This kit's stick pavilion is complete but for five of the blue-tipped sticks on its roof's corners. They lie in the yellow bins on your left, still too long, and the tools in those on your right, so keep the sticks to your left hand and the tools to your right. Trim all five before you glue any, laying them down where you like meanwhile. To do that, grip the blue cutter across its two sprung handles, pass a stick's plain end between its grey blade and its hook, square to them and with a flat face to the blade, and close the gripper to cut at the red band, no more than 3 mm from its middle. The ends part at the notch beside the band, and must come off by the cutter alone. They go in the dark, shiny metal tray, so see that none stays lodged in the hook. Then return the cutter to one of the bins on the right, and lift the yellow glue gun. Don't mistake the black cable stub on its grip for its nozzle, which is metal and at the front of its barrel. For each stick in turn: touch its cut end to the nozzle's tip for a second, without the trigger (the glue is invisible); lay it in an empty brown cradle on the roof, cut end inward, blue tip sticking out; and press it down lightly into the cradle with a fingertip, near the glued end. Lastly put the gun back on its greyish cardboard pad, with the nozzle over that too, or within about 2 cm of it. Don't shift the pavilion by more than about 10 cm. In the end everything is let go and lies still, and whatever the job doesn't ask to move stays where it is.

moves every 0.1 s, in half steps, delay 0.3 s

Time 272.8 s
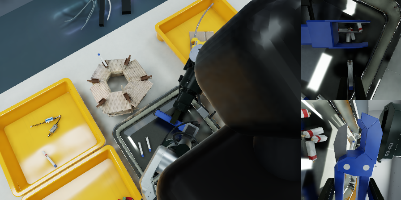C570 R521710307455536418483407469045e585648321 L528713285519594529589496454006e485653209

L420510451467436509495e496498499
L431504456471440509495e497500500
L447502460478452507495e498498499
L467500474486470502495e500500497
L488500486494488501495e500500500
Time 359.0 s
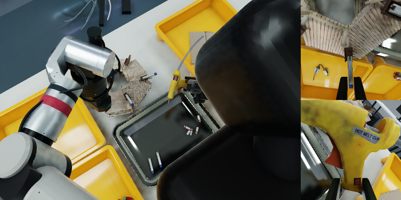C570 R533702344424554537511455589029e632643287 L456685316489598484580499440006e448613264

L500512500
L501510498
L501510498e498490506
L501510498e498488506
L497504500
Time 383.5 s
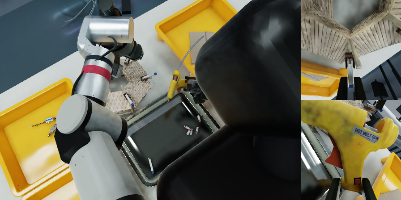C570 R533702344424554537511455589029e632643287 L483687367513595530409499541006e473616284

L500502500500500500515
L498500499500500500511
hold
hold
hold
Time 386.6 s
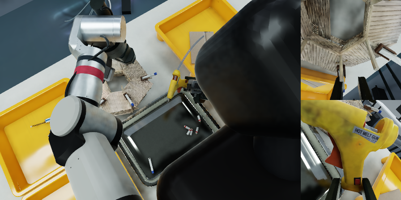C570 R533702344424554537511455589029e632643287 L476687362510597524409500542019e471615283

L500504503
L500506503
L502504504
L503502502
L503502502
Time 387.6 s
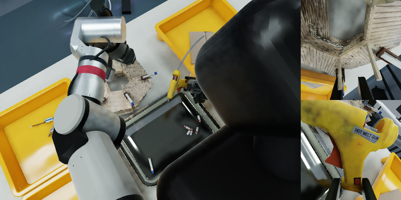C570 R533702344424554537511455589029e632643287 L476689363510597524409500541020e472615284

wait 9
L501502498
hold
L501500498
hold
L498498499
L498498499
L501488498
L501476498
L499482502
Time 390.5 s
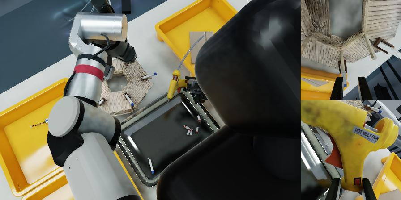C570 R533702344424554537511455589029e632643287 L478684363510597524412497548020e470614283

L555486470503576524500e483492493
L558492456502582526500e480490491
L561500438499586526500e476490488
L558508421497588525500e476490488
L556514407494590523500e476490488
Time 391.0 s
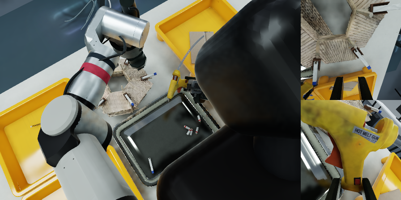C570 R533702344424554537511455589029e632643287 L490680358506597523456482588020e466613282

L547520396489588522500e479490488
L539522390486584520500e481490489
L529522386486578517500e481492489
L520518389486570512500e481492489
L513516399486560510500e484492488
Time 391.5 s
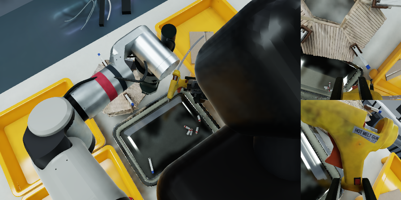C570 R533702344424554537511455589029e632643287 L505683335501599514538486591020e461611279

L506512416488548506500e487492491
L503508436492536504500e490494493
L501504461495522504500e495496497
L500500486497508500500e500498500
hold
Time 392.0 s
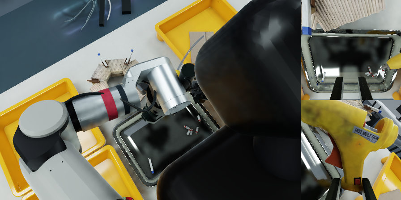C570 R533702344424554537511455589029e632643287 L509688309497600503581500559020e457609276

hold
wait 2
L494514488500504500500e496508492
L479552453497514500500e483534466
L468594404493522500500e470560432
L472612360488528496500e465572404
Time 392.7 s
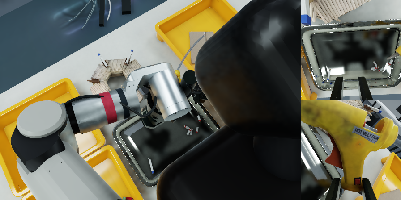C570 R533702344424554537511455589029e632643287 L509688306497600501585502553020e455610274

L484602339486532492500e469568392
L497578348487528491500e476550402
L505544396491516491500e487528435
L506516453496506495500e495512472
L503504490
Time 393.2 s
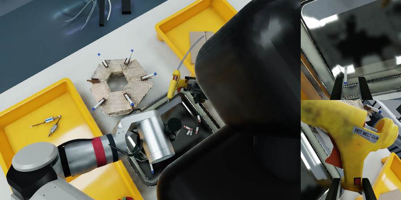C570 R533702344424554537511455589029e632643287 L503710278500600496595502531020e449622257

hold
L501500496
L501500496
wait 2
L500510497
L500520497
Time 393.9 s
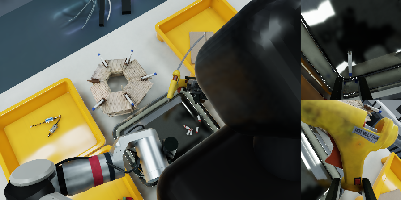C570 R533702344424554537511455589029e632643287 L504714269502600494596499527020e447625249

L501522498
L503520500
L503518500
L501514498
L501510498
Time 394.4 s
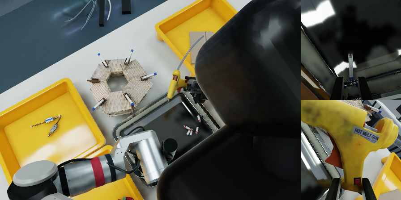C570 R533702344424554537511455589029e632643287 L504717269502600493596500527020e448627249

L500508500
L502504501
L502502501500500500481
L502502501500500500481
L500502500500500500492
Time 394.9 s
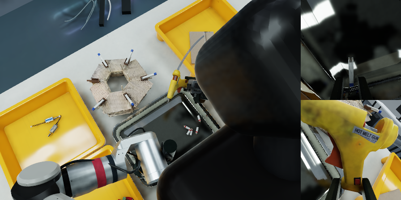C570 R533702344424554537511455589029e632643287 L504720268502600493596500527020e449628249

L500500500500500500495
L500500500500500500495
L500502500500500500495
L500488500
L500476500
L500468503
L499468504
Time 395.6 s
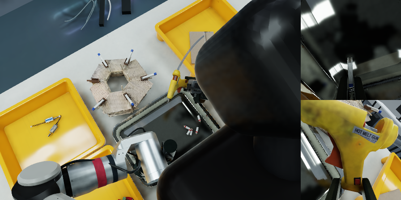C570 R533702344424554537511455589029e632643287 L504720268502600493596500526006e449628249

L499478504
L499490504
L499496504
L500496503
L499496504
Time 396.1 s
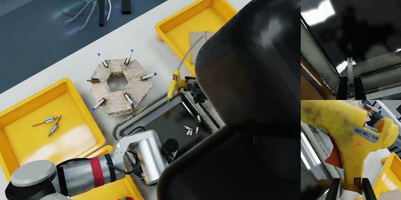C570 R533702344424554537511455589029e632643287 L504714268502600493597500526006e448626249

L499498502
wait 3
L502492531503504502495e509500519
L512466601508512506495e526496557
L532428670511520505495e547486600
L558394688510526503495e565474617
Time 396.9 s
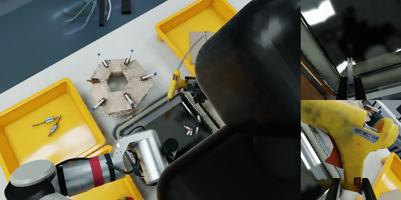C570 R533702344424554537511455589029e632643287 L504714269502600493597500526006e449625251

L571386653508524499495e567468603
L557416592503516495495e547474565
L525464537501508498495e520488527
L504494508
hold
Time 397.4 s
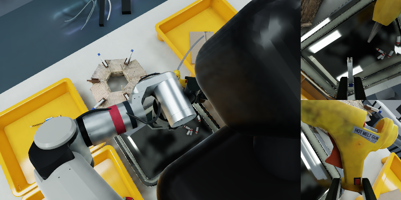C570 R533702344424554537511455589029e632643287 L515693305500600500600501507006e460621272

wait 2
L499500502
L499500504
L501500506
L502500504
L501500506
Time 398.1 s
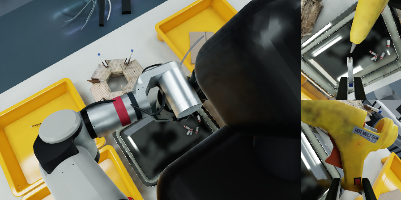C570 R533702344424554537511455589029e632643287 L517690308500600500600500505006e462620275

L501498506
L503498507
L503498507
L503498507
L503498507
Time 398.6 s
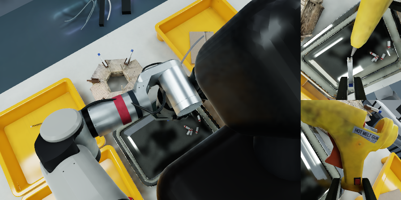C570 R533702344424554537511455589029e632643287 L517690309499600500600501505006e463619275

L503498507
L503498507
L503498507
L504496505e497490505
L502496504e497490505
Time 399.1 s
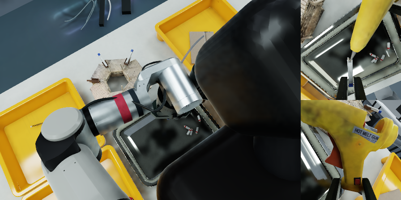C570 R533702344424554537511455589029e632643287 L517690310499600500600501505006e463619276

L499498504
hold
hold
L499500504
L499500504
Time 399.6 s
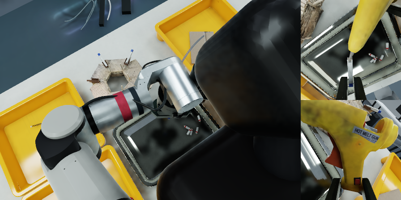C570 R533702344424554537511455588029e632643287 L517690311500600500600500505006e463618277

L499498504
L499498504
hold
hold
hold
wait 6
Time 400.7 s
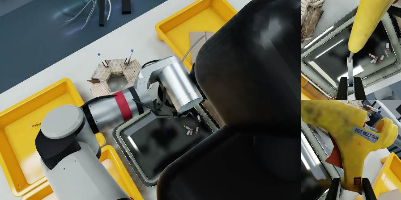C570 R533702344424554537511455588029e632643287 L517690311499600500600501505006e463618277

hold
hold
hold
L498498499500506500495e496496499
L490490493500522503495e492486501
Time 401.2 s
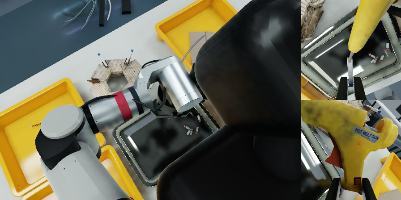C570 R533702344424554537511455588029e632643287 L517690311499600500600501505006e463618277

L477482484500542507495e485470504
L468478472496558512495e481460506
L462478463494566515495e479454505
L458476458491564516495e480454503
L458478458490558515495e482456502
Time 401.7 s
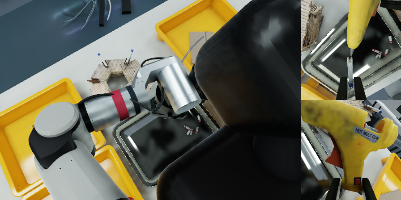C570 R533702343424554537511455589029e632643287 L514687309496600501598504482006e461614277

L465484466489546512495e486464500
L478490475493528507495e491478499
L490498486495510504495e496492499
L497502490
L499502492
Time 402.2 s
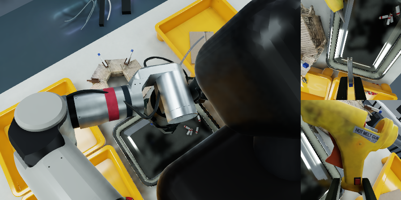C570 R533702344424554537511455589029e632643287 L504682302485599500577512437006e457603278

L500502490
L500502490
L500502493
L501502496
hold
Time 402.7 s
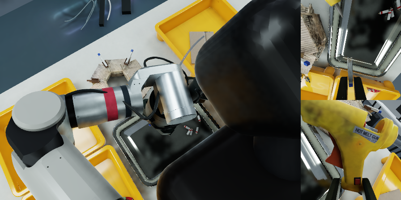C570 R533702344424554537511455589029e632643287 L504681301484599499575512435006e456602278

L496502499e497500498
L481500509500502500495e492496494
L463500521499506502495e485490490
L445500530498506503495e480484486
L430496536498506503495e477480481
L417492542498506503495e472476478
L407488545499508502495e471474475
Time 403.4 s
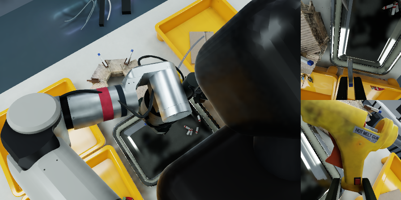C570 R533702344424554537511455589029e632643287 L499682303483598498572511432006e454601276

L401486543499508502495e469474471
L396482539500506503495e472474470
L397478535502506501495e473474469
L400474530502506501495e475474470
L411474525503506502495e480478473
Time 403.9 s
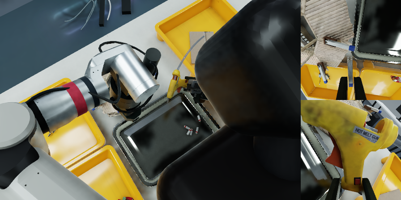C570 R533702344424554537511455589029e632643287 L476680312481598496565510425006e447595270

L425476520504504501495e483482476
L441482514504502501495e487486481
L463486511e493490490
L487492505e498494496
L496498502
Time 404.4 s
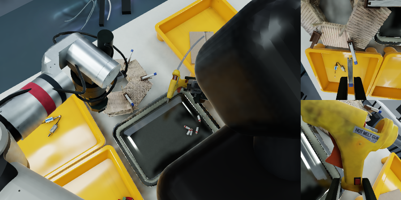C570 R533702344424554537511455589029e632643287 L454675318479598498560511421006e442590264

hold
L498498503
L498498503
L498498503
L498502506500504500495e502500504
L496508519499514502495e510504514
L493518534495526504495e519510528
L490524549495536507495e528512540
L487526557493540510495e534514546
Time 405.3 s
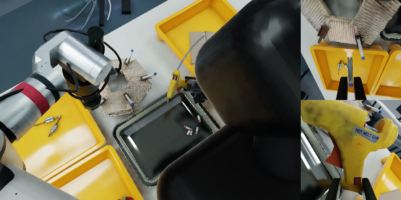C570 R533702344424554537511455589029e632643287 L451674320479598500557512419006e442590264

L484524560494544513495e540514548
L484520560494542513495e540514543
L485514553494538513495e537512538
L490508542495530511495e531508529
L493504527497518508495e519504518
